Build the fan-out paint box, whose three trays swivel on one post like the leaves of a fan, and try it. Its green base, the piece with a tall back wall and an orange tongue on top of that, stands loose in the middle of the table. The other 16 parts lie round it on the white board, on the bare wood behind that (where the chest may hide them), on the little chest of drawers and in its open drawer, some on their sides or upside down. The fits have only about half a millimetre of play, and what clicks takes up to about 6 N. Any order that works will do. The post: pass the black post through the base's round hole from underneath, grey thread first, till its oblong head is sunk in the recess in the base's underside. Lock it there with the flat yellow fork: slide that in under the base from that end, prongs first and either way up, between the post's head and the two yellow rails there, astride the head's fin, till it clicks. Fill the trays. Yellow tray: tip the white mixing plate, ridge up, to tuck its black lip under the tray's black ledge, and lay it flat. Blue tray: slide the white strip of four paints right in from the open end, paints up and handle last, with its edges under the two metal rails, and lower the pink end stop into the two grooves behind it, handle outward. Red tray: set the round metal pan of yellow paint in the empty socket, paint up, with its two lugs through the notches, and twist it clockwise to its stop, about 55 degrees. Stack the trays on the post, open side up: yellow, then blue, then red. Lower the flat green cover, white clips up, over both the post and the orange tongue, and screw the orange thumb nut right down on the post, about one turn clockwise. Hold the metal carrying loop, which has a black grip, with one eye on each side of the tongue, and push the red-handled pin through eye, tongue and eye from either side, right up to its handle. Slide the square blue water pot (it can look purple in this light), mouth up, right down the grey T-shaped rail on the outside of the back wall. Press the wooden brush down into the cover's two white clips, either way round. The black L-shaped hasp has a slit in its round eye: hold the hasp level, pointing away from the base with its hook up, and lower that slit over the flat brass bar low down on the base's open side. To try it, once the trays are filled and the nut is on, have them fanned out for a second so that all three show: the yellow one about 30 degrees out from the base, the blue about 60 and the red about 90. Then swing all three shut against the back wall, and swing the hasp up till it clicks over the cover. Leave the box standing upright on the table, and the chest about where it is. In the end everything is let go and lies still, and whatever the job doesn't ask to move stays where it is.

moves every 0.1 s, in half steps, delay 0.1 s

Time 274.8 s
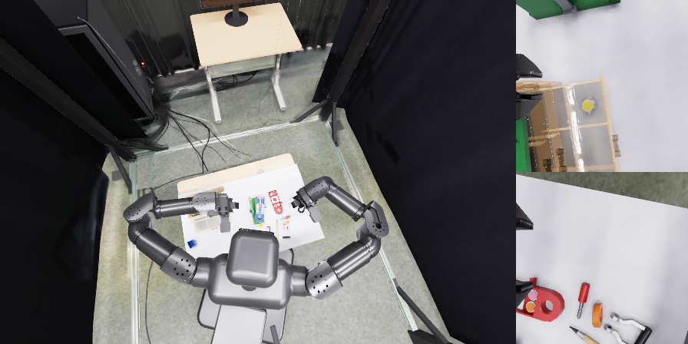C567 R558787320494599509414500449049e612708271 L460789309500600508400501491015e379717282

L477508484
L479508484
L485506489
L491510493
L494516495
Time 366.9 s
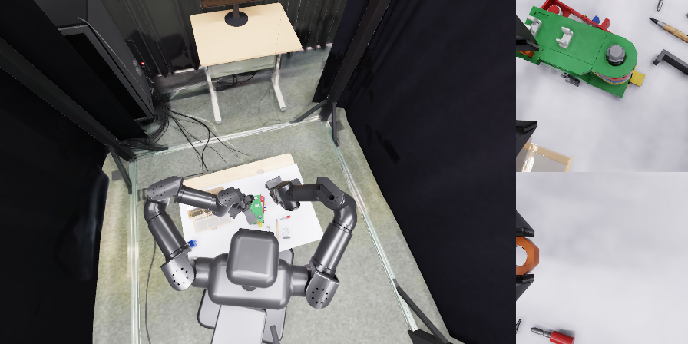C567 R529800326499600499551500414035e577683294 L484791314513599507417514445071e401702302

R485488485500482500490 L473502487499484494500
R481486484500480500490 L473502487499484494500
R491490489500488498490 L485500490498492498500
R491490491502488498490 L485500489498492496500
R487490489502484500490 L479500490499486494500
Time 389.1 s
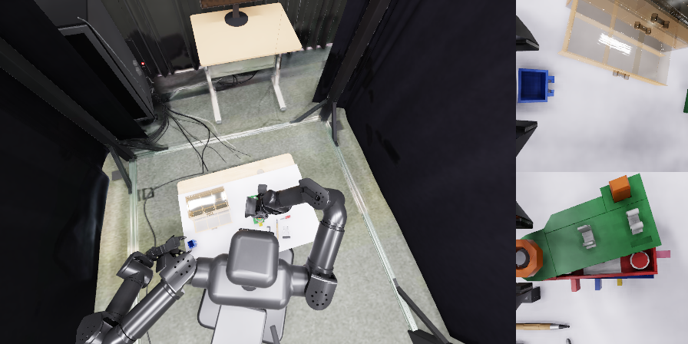C567 R505794301498599490600501493051e563675295 L408804264554579528546500411071e383701186

R505498507
R502498504
hold
hold
R500498502500500500460
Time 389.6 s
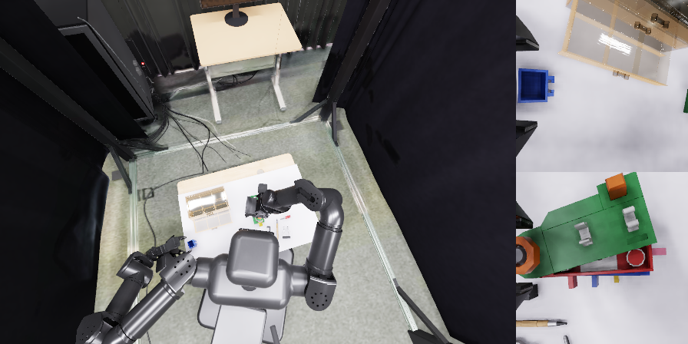C567 R506794301500600490600500493051e559672294 L408804264554579528546500411071e383701186

R500498502500500500460
R500500502502500500460
R500500500502500500466
R500500500500500500466
R500500500500500500466
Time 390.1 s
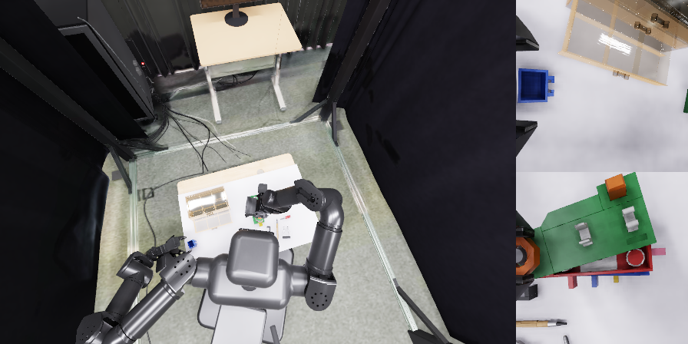C567 R506794302499600491600500493035e560672294 L408804264554579528546500411071e383701186

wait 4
R500502500500516500490
R500502500500532500490
R500502500500538500490e541530508
R498502500500538500490e549540511
R494504495498538502490
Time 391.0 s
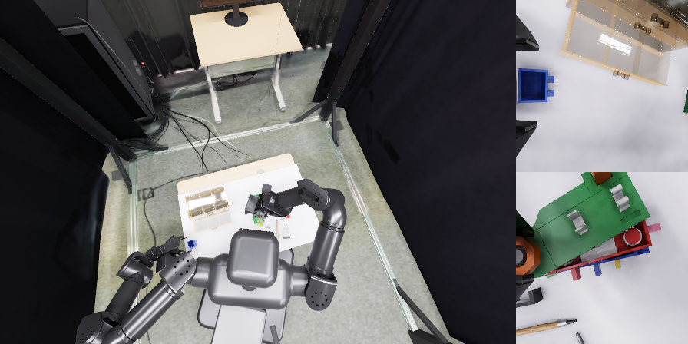C567 R506794302498600492594499467035e564674295 L408804264554579528546500411071e383701186

R494504495500538502490
R496502498500538502490
R496502498500536502490e527536507
R496502498500536502490e527542509
R494502495498538502490
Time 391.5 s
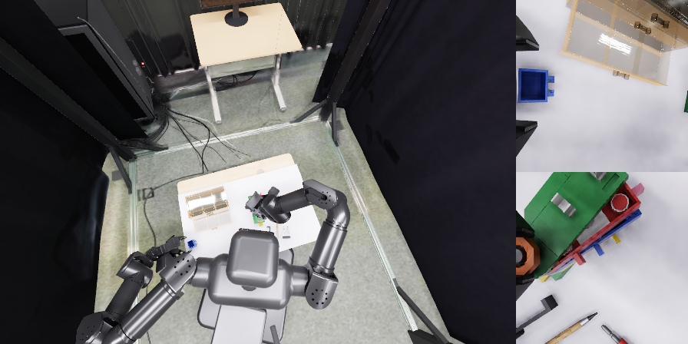C567 R506794302495600494578500437035e569681296 L408804264554579528546500411071e383701186

R496502496498538502490
R496502498500538502490
R496502498500538500490
R496502498500538500490e509546509
R494502497500538502490e511552507
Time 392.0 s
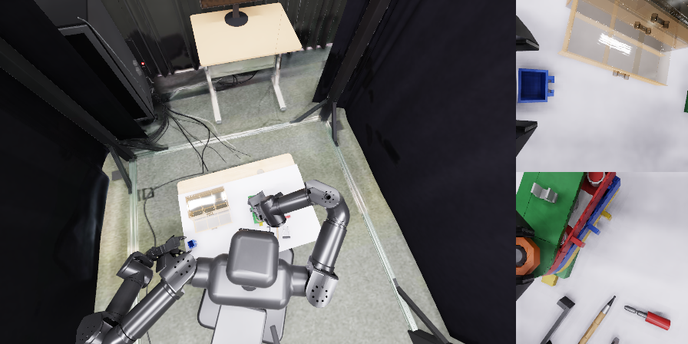C567 R506794302493600496551500414035e571688298 L408804264554579528546500411071e383701186

R494502497498538504490
R494502497498538502490
R494502499498538502490
R494502499498538502490
R496502500498540502490
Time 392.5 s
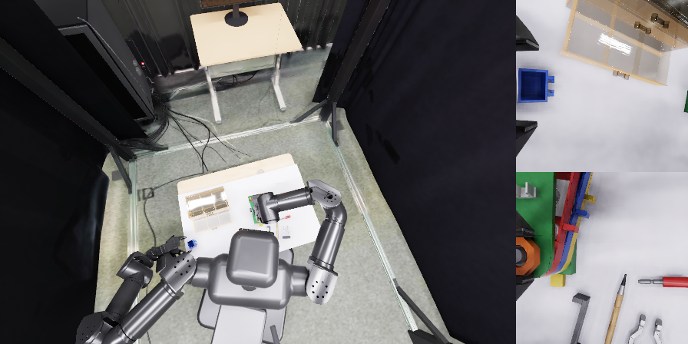C567 R506794302491600499518501402035e573698299 L408804264554579528546500411071e383701186

R496502500498540502490
R496502500498538502490
R496502500500538500490e498496502
R498502502500540500490e498488500
R502504502500540500490
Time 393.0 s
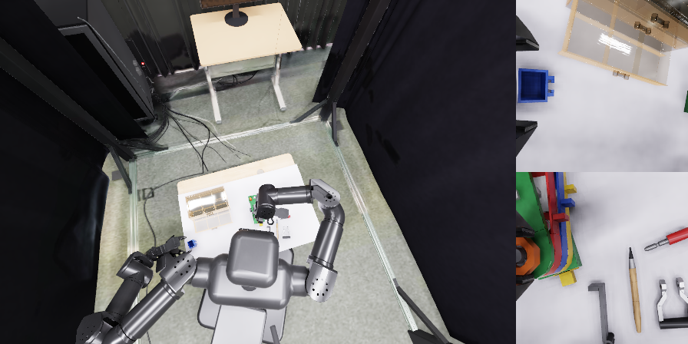C567 R505794302491600502483500402035e573702299 L408804264554579528546500411071e383701186

R504504502500538500490
R504504502498538500490
R504504502498540500490
R504504502500540500490
R504504502500538500490
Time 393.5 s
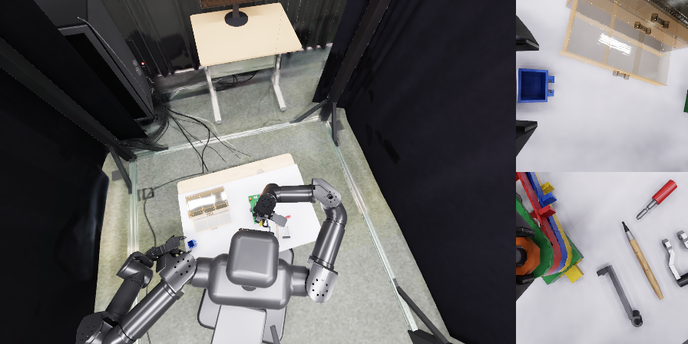C567 R505795303492600505449500414035e576702298 L408804264554579528546500411071e383701186

R504504502500538500490
R504502502500538500490
R502502500500540500490
R502504500500540500490
R500504500500538500490e515504495
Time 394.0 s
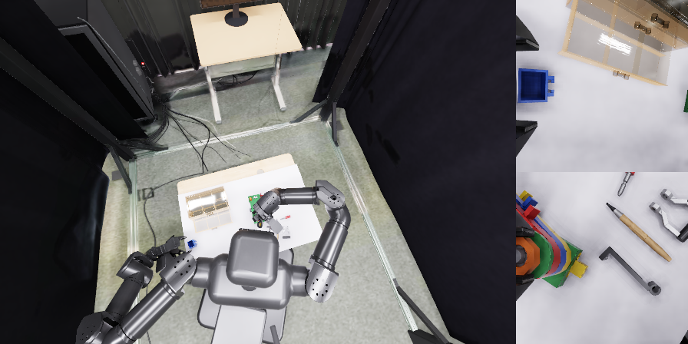C567 R505795303494600507422500437035e580704297 L408804264554579528546500411071e383701186

R500502500500538500490e513502495
R504502500500538500490
R504502500500538500490
R502502500500538500490
R500504500500540500490
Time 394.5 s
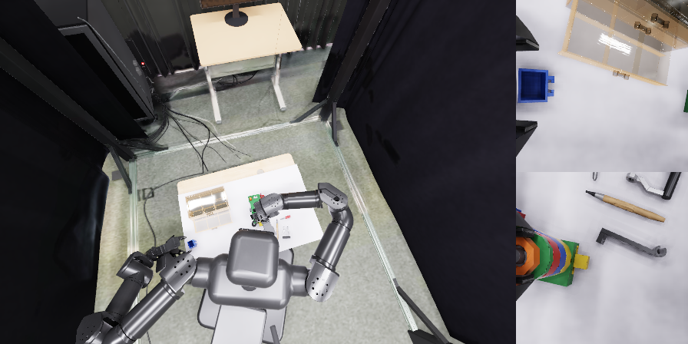C567 R506795303497600509406500467035e584706295 L408804264554579528546500411071e383701186

R500504498500540500490
R500502498500538502490
R500502500500538502490
R502502500498540500490
R500502498500540500490
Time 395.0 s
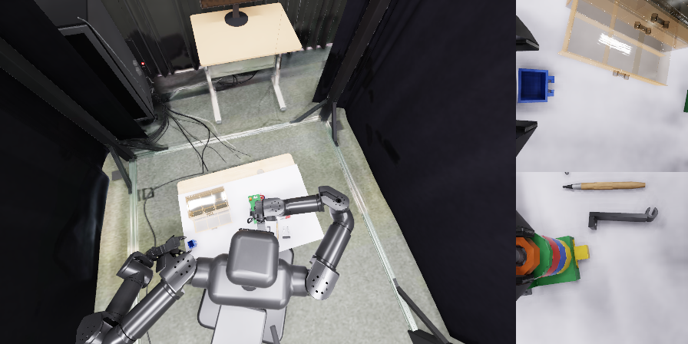C567 R506795303501600509400500502035e586711294 L408804264554579528546500411071e383701186

R500502498500538502490
R500504498500538502490
R500504498498540500490
R500502498498522500490
R498502498
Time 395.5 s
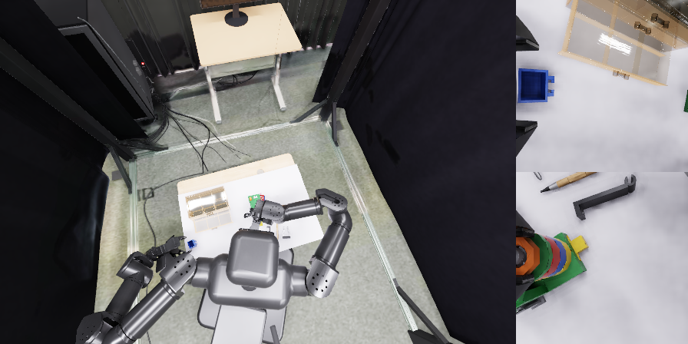C567 R506795303503600509405500532035e585714294 L408804264554579528546500411071e383701186

hold
hold
Re491474507
Re483448514
R504502500e474432516
R506502501e470432515
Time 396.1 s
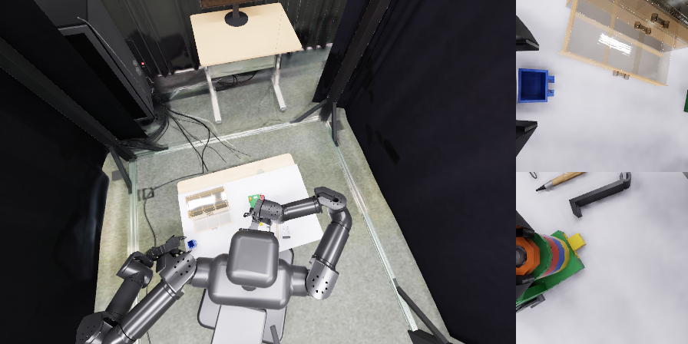C567 R505795303502600508406499533035e582708295 L408804264554579528546500411071e383701186

R506502501e469432511
R506502501e465434509
R506502501e461434506
R506502501e459436504
R506502501e468454501
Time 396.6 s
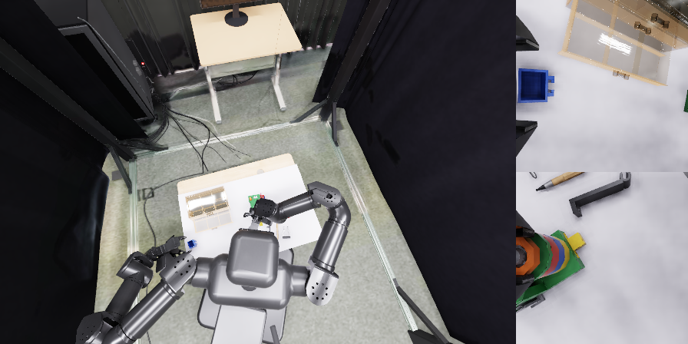C567 R505795303502600508406499533035e575693298 L408804264554579528546500411071e383701186

R506502501
R504502500
hold
hold
R502502500500500500518
R502502500500500500518
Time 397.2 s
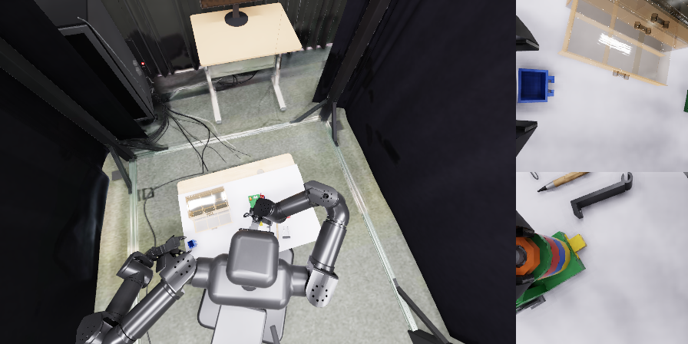C567 R506795303503600509405500533036e572688298 L408804264554579528546500411071e383701186

R502500500500500500515
R500498500500500500505
hold
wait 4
R498500502500484500500
R498500500498468500500
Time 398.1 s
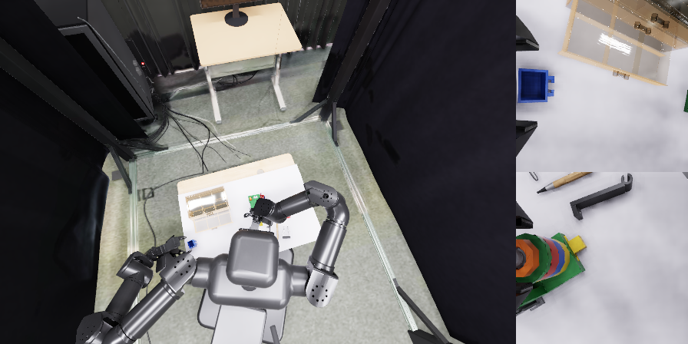C567 R505795303502600508404500528051e572688298 L408804264554579528546500411071e383701186

R504500504498464498500
R503500506498464498500
R503500506498464498500e506504499
R501500506500464498500e508510501
R498502502498464500500
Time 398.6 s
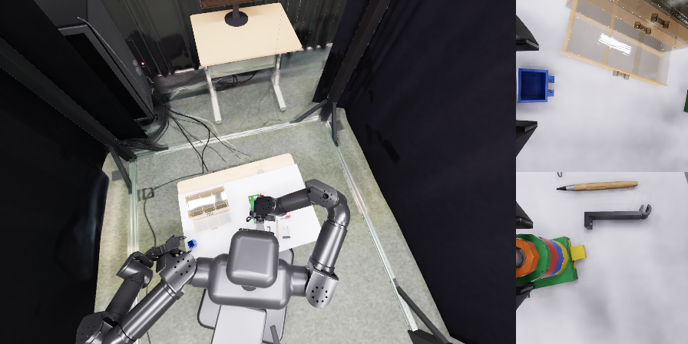C567 R506795303501600507400502494051e571686297 L408804264554579528546500411071e383701186

R498502500498464500500
R500500504498464500500
R502500504498464500500e500508502
R499500506500462500500e502514504
R496502502498464502500
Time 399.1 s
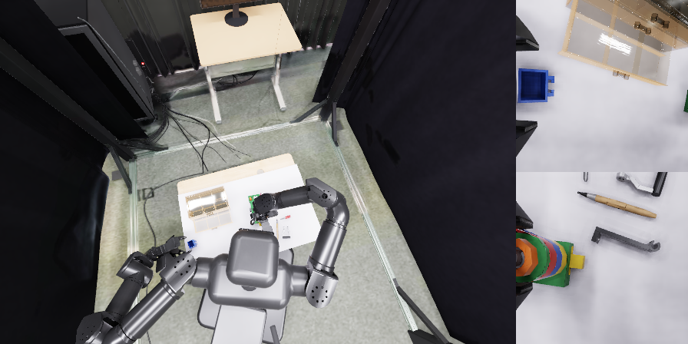C567 R506795303500600505408502460051e570686298 L408804264554579528546500411071e383701186

R494502501498464502500
R498500502500462500500
R498498504500462500500e494512503
R496498504500464500500e497518506
R494502499498464502500
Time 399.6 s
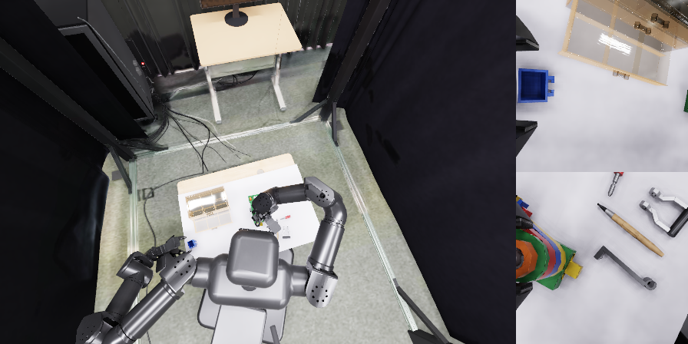C567 R506795303499600504427502432051e568687298 L408804264554579528546500411071e383701186

R494502497498462502500
R496500502498462502500
R496500502498464502500e500518504
R496500502500464502500e504524504
R492500495498464504500
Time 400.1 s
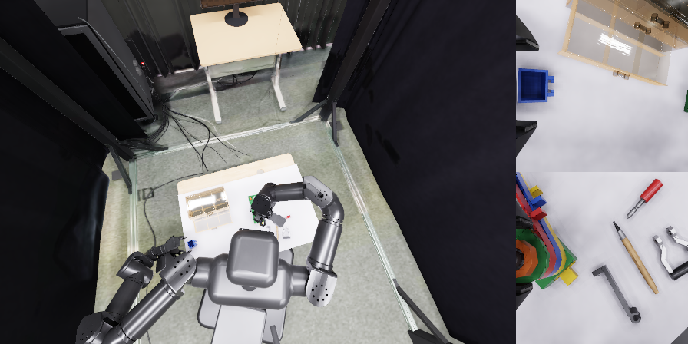C567 R506796303497600502455500411051e566689299 L408804264554579528546500411071e383701186

R494500495498462504500
R494500497500462502500
R494500495500462502500
R494500495500462502500e508522503
R496500496500462502500e512522501
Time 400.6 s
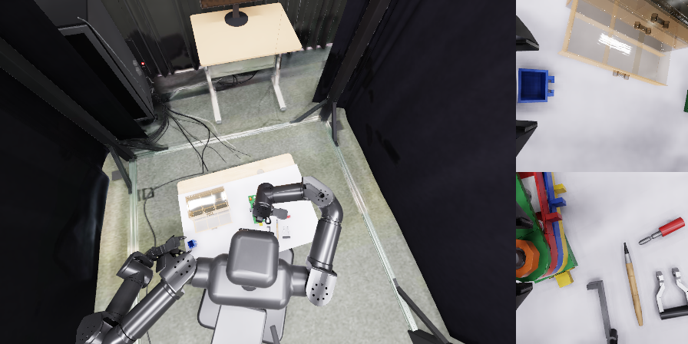C567 R506795303496600500488500401051e566692300 L408804264554579528546500411071e383701186

R495502491498464504500
R497500492498464504500
R498500496500462504500
R498500498502462504500
R502500496500462502500
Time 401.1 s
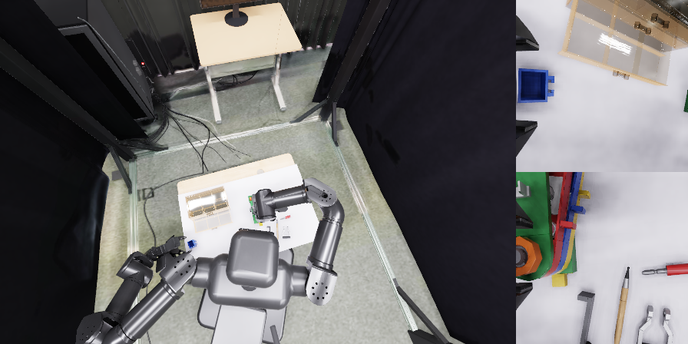C567 R505795303492600498522499402051e569692299 L408804264554579528546500411071e383701186

R504500496500462502500
R504500500502464502500
R506502501502480500500
R506502501
hold
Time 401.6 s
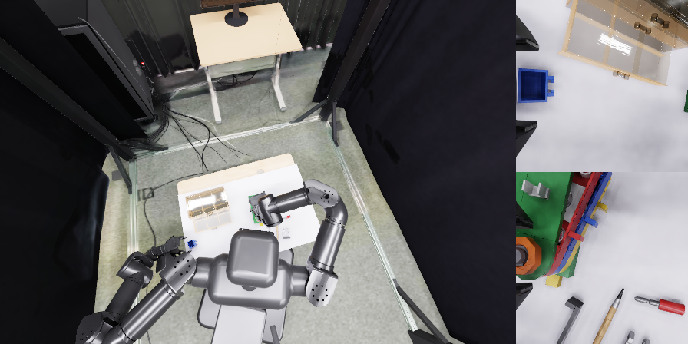C567 R505796302492600496544500410051e570688298 L408804264554579528546500411071e383701186

hold
hold
R500500500500500500460
R500500500500500500460
R500500500500500500460
R500500500500500500466
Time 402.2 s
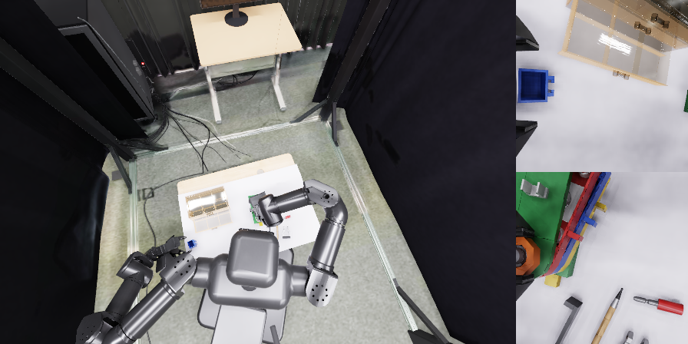C567 R505796302492600496544500410035e570689298 L408804264554579528546500411071e383701186

R500500500500500500466
R500500500500500500466
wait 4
R500502500500516500490
R500504500500530500490
R496504498498536500490
R496502498498538500490
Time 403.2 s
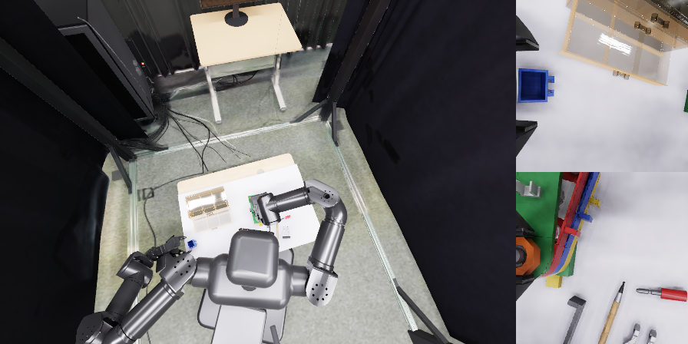C567 R505796302492600498527501404035e570692299 L408804264554579528546500411071e383701186

R498502500498538500490
R498504500498538502490
R496504500498538502490
R498502500498536500490
R498502500498536500490
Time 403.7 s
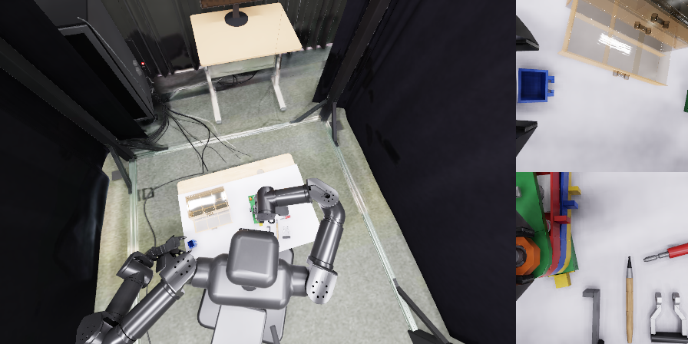C567 R505796303491600501493500400035e571698300 L408804264554579528546500411071e383701186

R498504500500538502490e508518499
R500504500500538500490e512516497
R500504498498538500490
R500504500498538502490
R502504500498538500490
